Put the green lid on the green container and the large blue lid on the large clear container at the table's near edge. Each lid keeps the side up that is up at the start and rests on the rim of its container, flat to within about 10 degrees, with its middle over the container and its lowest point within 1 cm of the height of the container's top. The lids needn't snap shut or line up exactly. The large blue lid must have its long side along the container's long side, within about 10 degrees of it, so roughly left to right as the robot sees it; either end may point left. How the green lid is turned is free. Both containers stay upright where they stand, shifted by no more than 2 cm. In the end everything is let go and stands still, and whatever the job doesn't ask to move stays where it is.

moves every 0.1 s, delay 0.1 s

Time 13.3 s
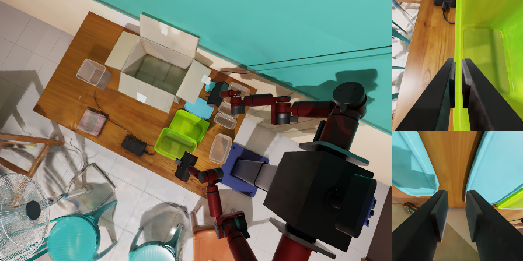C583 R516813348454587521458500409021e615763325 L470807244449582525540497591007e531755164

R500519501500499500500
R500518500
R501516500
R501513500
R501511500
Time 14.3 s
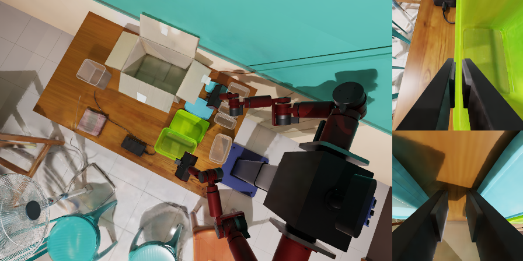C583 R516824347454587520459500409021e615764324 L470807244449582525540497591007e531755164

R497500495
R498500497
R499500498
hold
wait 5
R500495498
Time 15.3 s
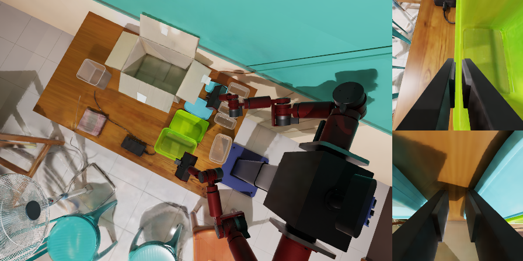C583 R515824347454587521459500409020e615763323 L470807244449582525540497592007e531755164

R500491498499500500500
R498485498
R497479497498500501500
R496479495497500502500
R496480494496500503500
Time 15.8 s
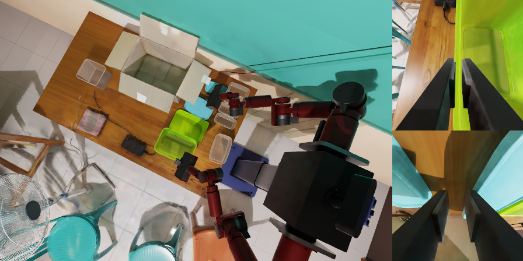C583 R515816345454587519459498409020e614763324 L470807244449582525540497592007e531755164

R495481492494500504500
R495482491492500504500
R495484490491500504500
R494485489490500505500
R494486488488500506500
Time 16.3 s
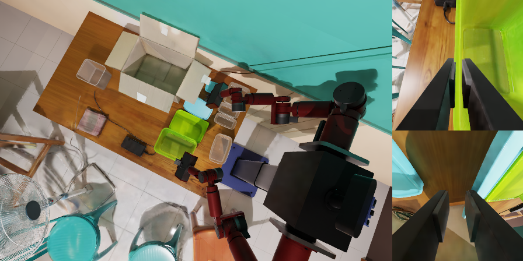C583 R513807341448585506459481411019e614763325 L470807244449582525540497592007e531755164

R494488487487500506500
R494490486488500506500
R494492486488499506500
R495495487487499505500
R496496488487500505500
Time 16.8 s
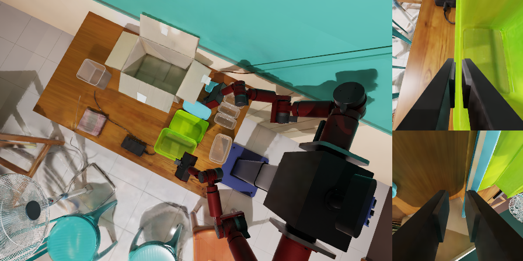C583 R509801334438577485464455418019e616764326 L469807244449582525540497592007e531755164

R496498490488500505500
R497500491488500505500
R498501493488500505500
R499502494489500505500
R500502496490500504500
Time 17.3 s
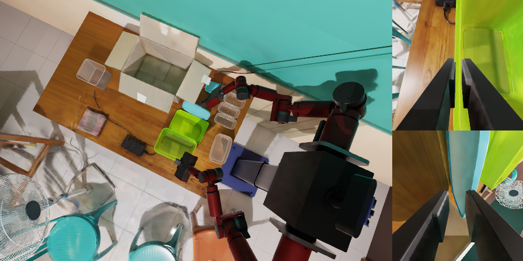C583 R507800329431565469469434431019e617765326 L470807244449582525540497592007e531755164

R500502497491500503500
R500502498495500502500
R500502498496500502500
R500500499498500501517
R500499500500500500517
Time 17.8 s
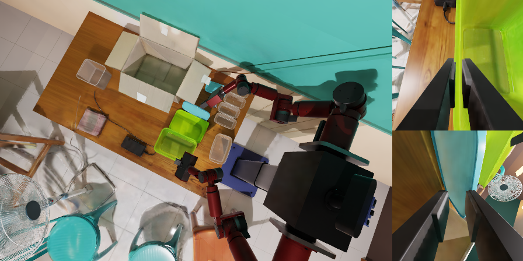C583 R507800328428559462472426439032e618766326 L470807244449582525540497592007e531755164

R499497499
R500496499
R500498500
R500501502
R502506503502504504500
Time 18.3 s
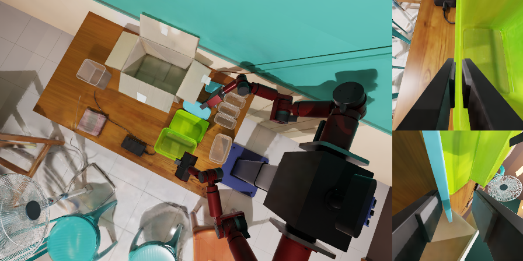C583 R507799327428559462472426439037e620767324 L470807244449582525540497592007e531755164

R503511505504509507500
R506516503503509507491
R507515503503509508491
R507517506504510508485
R508521506503509507487
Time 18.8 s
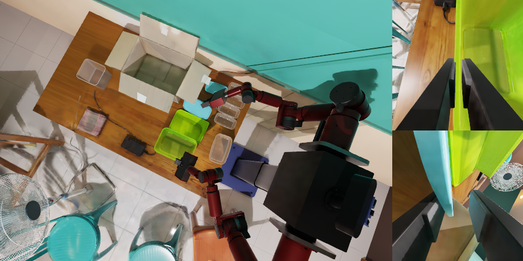C583 R508805332414548481473427438021e629773317 L470807244449582525540497592007e531755164

R506513502501505504479
R503505499500501500482
R500501499500500500493
R500500500500500500493
R500500500500500500493
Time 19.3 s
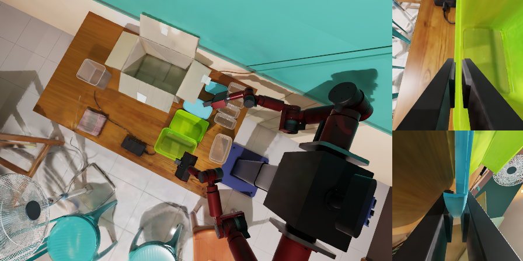C583 R510809332412545485472426438008e633775313 L470807244449582525540497592007e531755164

hold
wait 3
R504493498 L501500500499501500530
R508485496 L501500500499501500530
R514478491 L502491499500500500515
R519473486 L503483498
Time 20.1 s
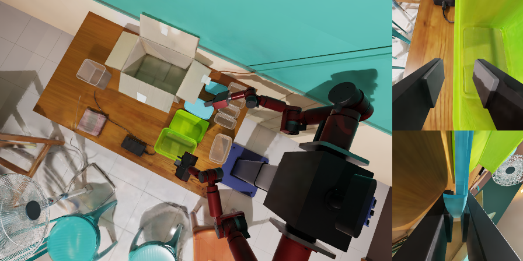C583 R513803331412545486472426438007e636776312 L470805244449582524540498591036e531756164

R520478476497492501493 L510474498
R519485468494483503493 L517467497501501500500
R521488466493482503493 L521477498507508493500
R523489463493482503493 L522488499512515486500e501515477
R522490461494482503493 L525490495513516485500e501515475
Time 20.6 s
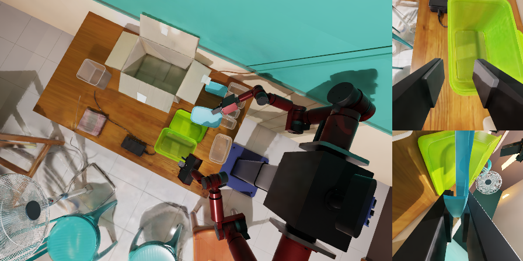C583 R525793312418538457493419442008e642777314 L479793243462584538551485585036e532758159

R522490461494482503493 L530489495513516485500
R520490464493481503493 L531490495513516485500
R517492470493482503493 L531489495513516485500
R514492475493482503493 L532489494513516485500
R513493476493482503493 L531488494513516485500
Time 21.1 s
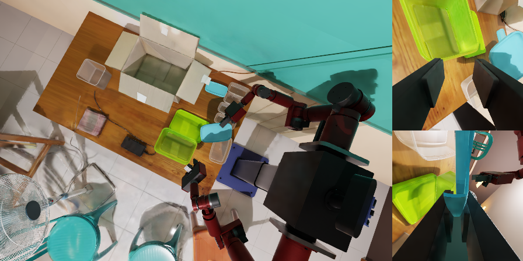C583 R536788293438526426516412455007e641776319 L498787242503576566564448557036e531764148

R512492477493482503493 L531488495513516485500
R513492476493482503493 L531488495513516485500
R512492476493482503493 L531489494513516485500
R512492475493482503493 L530488495513516485500
R512491475493481503493 L531487495513517485500
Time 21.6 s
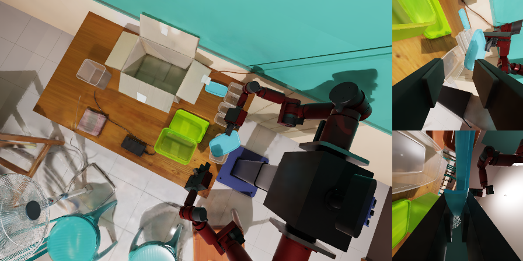C583 R544785279467512406533409477007e630772323 L516780239544550575557420520036e531764143

R512491475493482504493 L531487495513516486500
R508493481495486503493 L525489497511513488500
R506495486496489501493 L520492498508511490500
R503497493498495501493 L510495499504505495500
R500499498 L502498500
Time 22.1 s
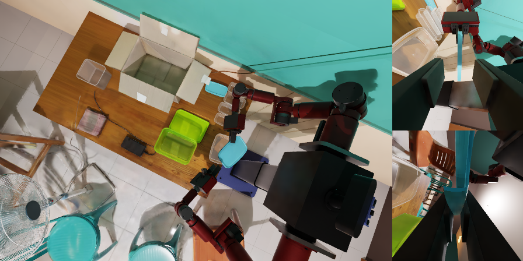C583 R549782270490502401541409494008e619767323 L528775238567526569542409494036e530763145

hold
hold
hold
L506502505500501500492
L511503510500502499492
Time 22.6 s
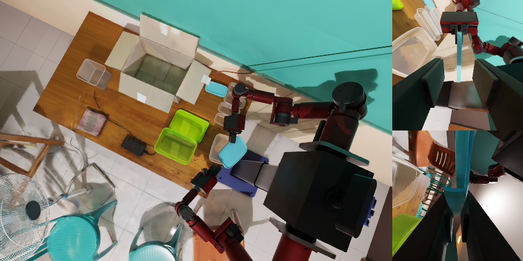C583 R549782270490502401541409494008e619767323 L529776239567526569542409494031e531763146

L517505515
L521506518500502500500
L518505515
L513503511500502500500
L507501505500501500492
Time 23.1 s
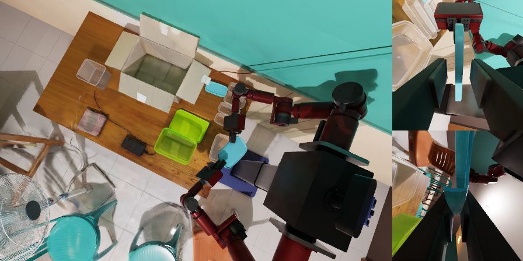C583 R549782270490502401541409494008e619767323 L537778246570526567541409493029e533764150

L502500501500500500492
L501500500500500500485
L500500500500500500486
L500500500500500500491
L500500500500501500493
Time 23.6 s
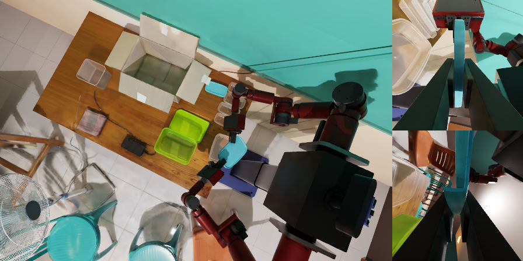C583 R549782270490502401541409494008e619767323 L537778247570526567541409493007e534764151

L500500500500501500494
L500499500501500500495
L500499500501500500495
hold
hold
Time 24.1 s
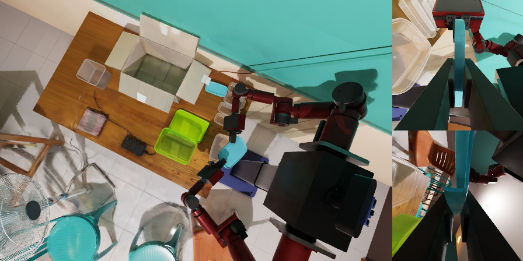C583 R549782270490502401541409494008e619767323 L537778246570526567541409493007e534763151

hold
hold
R500500500500500500529
R500500500500500500529
R500500500500500500517
hold
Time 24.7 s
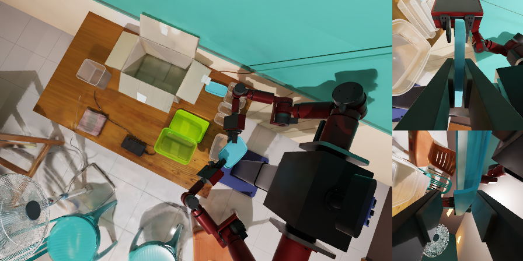C583 R549782270490502401541409494036e618767323 L537778247570525567541409492008e534763151

hold
hold
R494497508
R489493515
R480491526
R474492533
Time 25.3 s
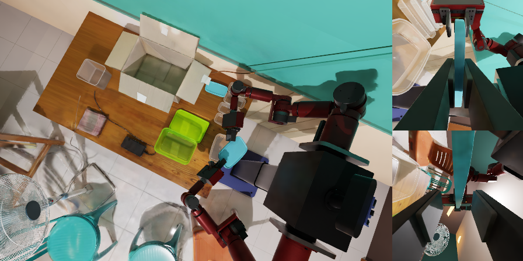C583 R544780276490502401540409494036e616765326 L537778247570526567541409492008e534764151

R477497526508505499484 L499503500499497499493
R483503517515511497484 L498506500498495497493
R488512515517512497494 L497511499498492495493
R486515517517511497500 L495513499498489493493
R484514517518512498500 L495516498497487492493
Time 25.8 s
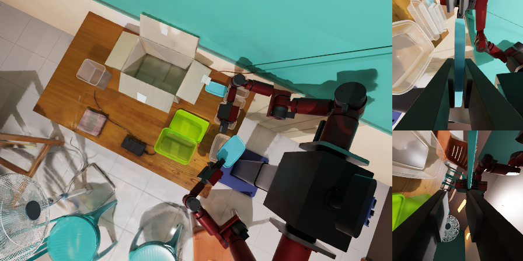C583 R533783287474527407532412465021e615762331 L535782247563523574535406499008e539768148

R484514517518512498500 L494518499497485492493
R485515517518512497500 L494519498497485491493
R485514518518512497500 L495518498497486490493
R485514517518511497500 L495517498497485491493
R484514517518511497500 L496516499496485491493
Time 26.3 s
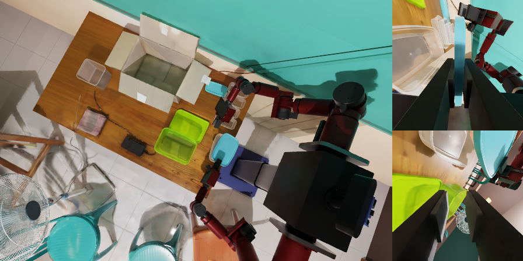C583 R524791297457558431515429431021e619764331 L531791246543519588517402513007e552774142

R484513516517512497500 L498517499497489492493
R484513516517512497500 L498517499498491494493
R485513516518511497500 L498518499499495497493
R484512516518511497500 L499519499
R484512515517511497500 L499515500
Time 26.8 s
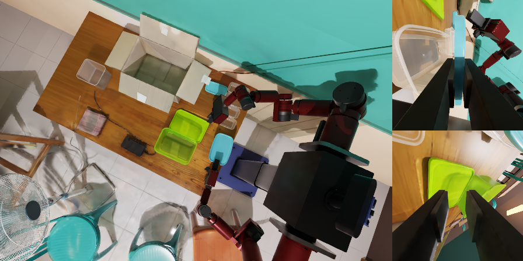C583 R515799307448578466493456410021e616763328 L530800246532518593506402517008e561777141

R484512515517511497500 L500510500
R484512516518511497500 L500506500493500503514
R483512516518512497500 L500504500485500505512
R483512515518512497500 L501502500485500506512
R484511515518511497500 L501501500486500506507
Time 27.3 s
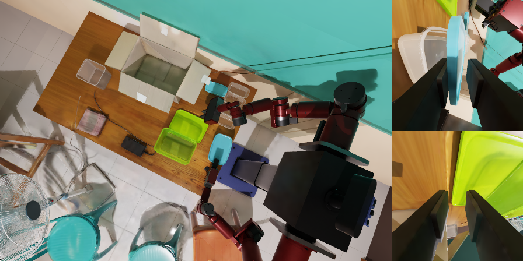C583 R506806317450586507469490406021e608758321 L529804246530536588512407534025e560777142

R487508511513508498500 L501501501486500506510
R490505508510506498500 L501501502485500506508
R495502504505503499500 L500501500491500504500
R498499499 L500500499497501502500
hold
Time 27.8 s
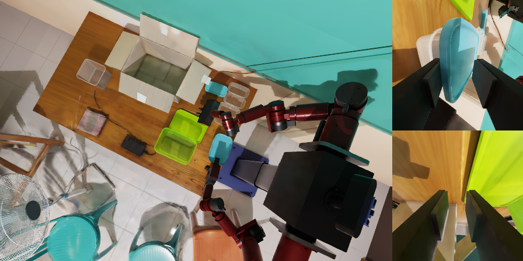C583 R502809321453585525460505409021e602753314 L530805245527556579519417552035e560776144

hold
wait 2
L498501497
L496501493
L495499488
L494498486
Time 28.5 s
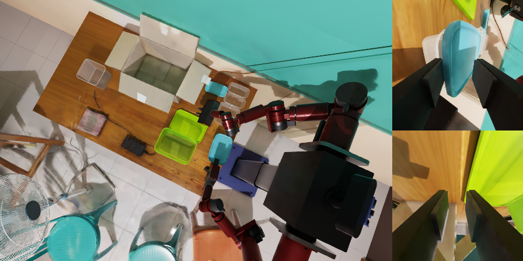C583 R502809321453585525460505409021e602753314 L528805242527556578519417553035e558776144

L487493490498499502500
L480488495497499504500
L467479497496499506500
L457473496495498508500
L454476499495497510500
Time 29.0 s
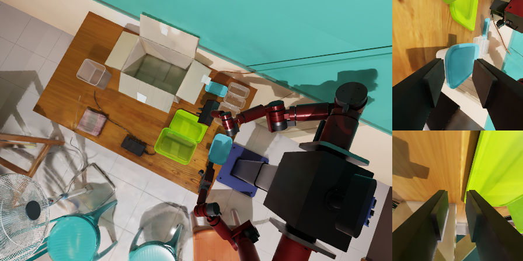C583 R502809321453585525460505409021e602753314 L515797238521563575524423559035e550773144

L455482501493497510500
L464489502490497513500
L472494504489496516500
L475497506489496516500
L473499507488496517500
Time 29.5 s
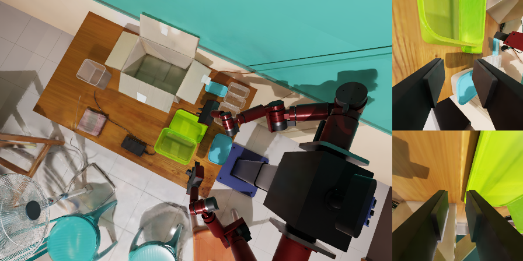C583 R502809321453585525460505409021e602753314 L496793239497579562536443574035e538766150

L473500508488496516500
L472500508488496516500
L472500507488496516500
L472500507488496517500
L473500508488496516500
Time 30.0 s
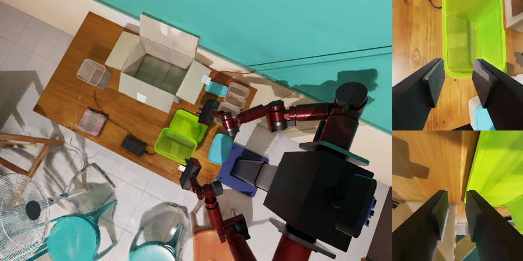C583 R502809321453585525460505409021e602753314 L480794242467585540542475587035e533760159

L473500508488496516500
L478499507491497513500
L485499505493498509500
L492499502496499505500
L498499501
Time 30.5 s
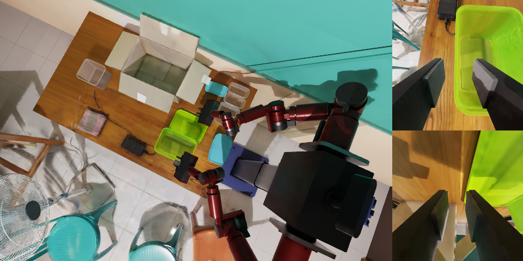C583 R502809321453585525460505409021e602753314 L470794244448582525540498591035e531753166

hold
hold
R500506500 L500507500500500500493
R500512500 L500515500500500500493
R501518500 L501524499
R501521500 L501528499500500499500
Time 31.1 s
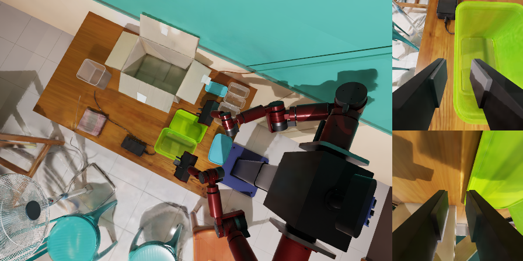C583 R502813321453585525460504408021e602754313 L470800245448582525540498591029e531754165

R501520500 L501523498
R501518500501501500500 L500517498
R501515500 L500509499
R501512499 L500503499
R501509500
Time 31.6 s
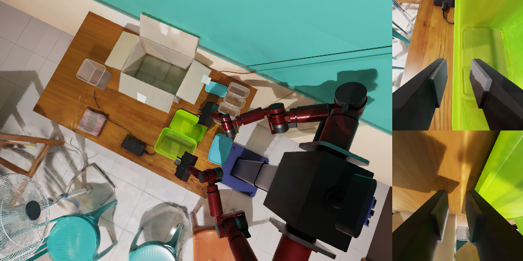C583 R502822321453585526459505409021e602754311 L470807244449582525541497591029e532756165

R500507500
R500503500 L500500500500500500492
L500500500500500500492
L500500500500500500485
L500500500500500500486
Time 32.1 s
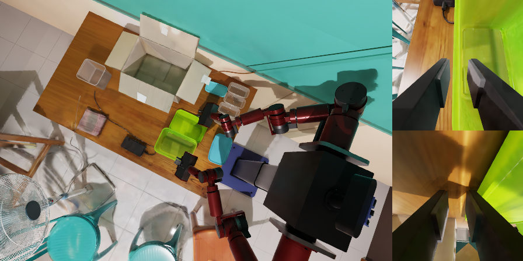C583 R502824321453585526459505409021e602754310 L470807244449582525541497591012e532756165

L500500500500500500491
L500500500500500500493
L500500500500500500494
L500500500500500500495
L500500500500500500495
R499500497
R498500494
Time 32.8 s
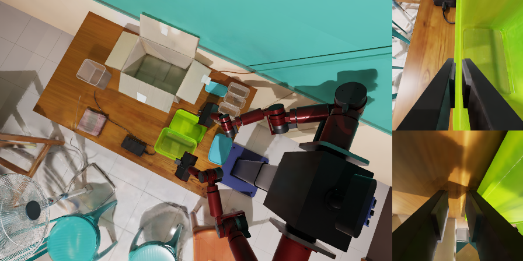C583 R502824321453585526459505409021e602754309 L470807244449582525540497592006e532756165

R497499494
R497499495
R498500496
R499499497
R499499498
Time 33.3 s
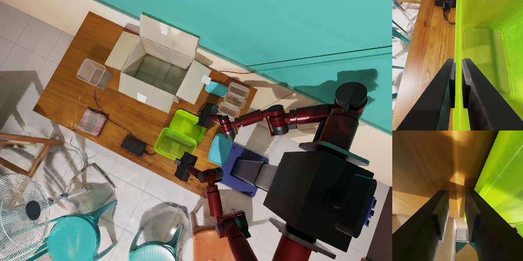C583 R502824320454585526459506409019e601753308 L469807244448582525540497592006e532756165

R499500498
R499500498
R499499498
R499499498
R499499498
R499494498
R499488497499499500500
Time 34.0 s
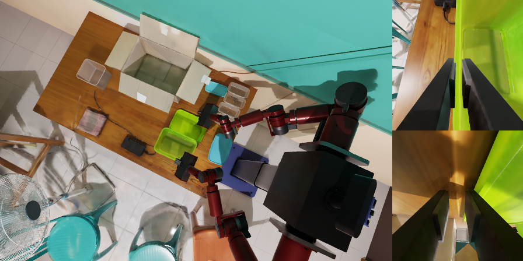C583 R502823320454585526459506409019e601753309 L469807244448582525540497592006e532756165

R498480496
R498474496498499501500
R496473494496499503500
R496474492495500503500
R496476490493500503500
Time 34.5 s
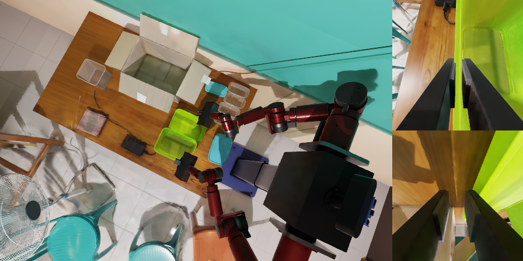C583 R501810318452585522459501409019e602754313 L469807244448582525539497592006e532756164

R494477489491500504500
R494478487489500505500
R493479486488499506500
R493482484487500506500 L502501501
R493484483486500506500 L502501501
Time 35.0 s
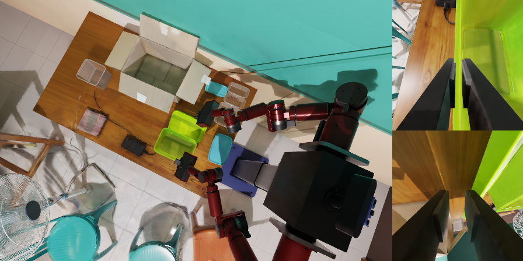C583 R498799312444583505460479411019e603755316 L469807244448582525539497592006e532756164

R494486482485500506500 L501500501
R494489482486500506500 L502500502
R494492484486500507500 L502501502
R495495485486500506500 L502501501
R496497487486499506500
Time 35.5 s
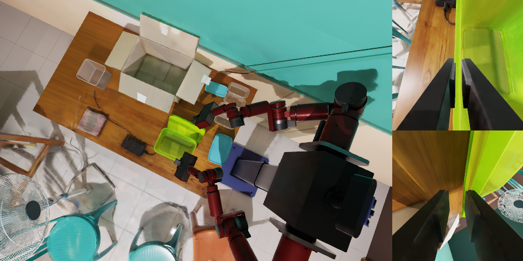C583 R494792303434573483465450421019e606758317 L469807244448582525539497592006e532756164

R496498488486499506500 L501501501
R498501491486500505500 L501501501
R499502493487500505500
R499502495490500504500
R499502495491500503500
